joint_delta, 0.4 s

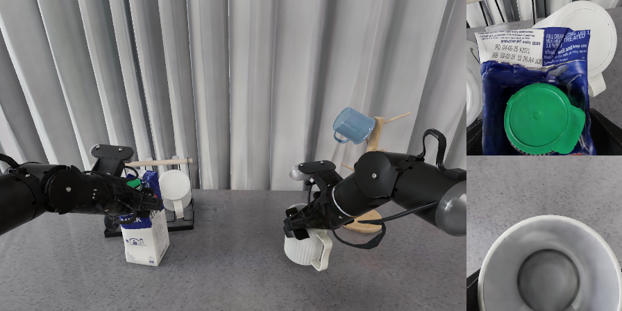R joints 13 117 -105 10 49 -15, 516 -155 116, 55 25 -80, 40 -92 -1, 80. L joints -12 110 -95 -3 28 2, 542 192 151, 78 -15 -61, -19 -98 0, 64. Camera 113 -7 433, 92 0 -39, 0 -100 0

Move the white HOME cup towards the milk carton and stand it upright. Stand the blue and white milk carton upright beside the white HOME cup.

R500500500500500500491 L500505497504496492493
